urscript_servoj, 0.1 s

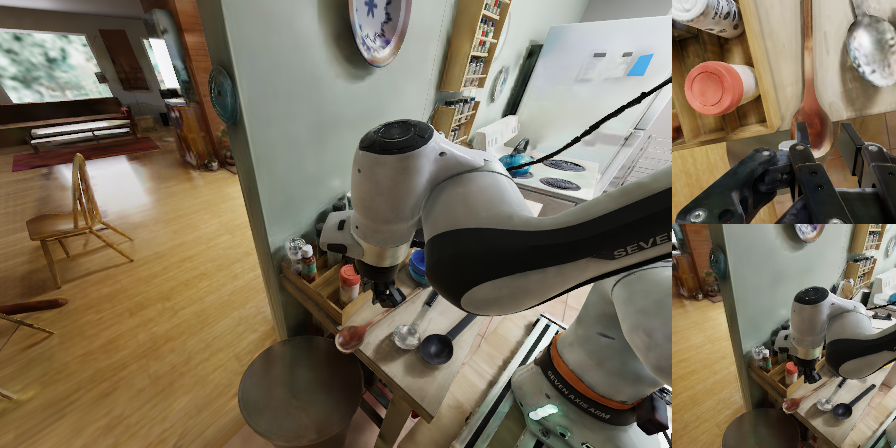R joints 18 -25 26 -152 -5 131 -41, 316 236 179, 16 -18 -97, -98 6 -17, 28. Camera 107 482 568, 67 -48 -57, -59 -81 0
servoj([0.3166, -0.4320, 0.4475, -2.6607, -0.0867, 2.2931, -0.7165])
rq_move(173)

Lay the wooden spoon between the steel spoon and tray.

servoj([0.3172, -0.4082, 0.4416, -2.6359, -0.0613, 2.2707, -0.7579])
rq_move(174)
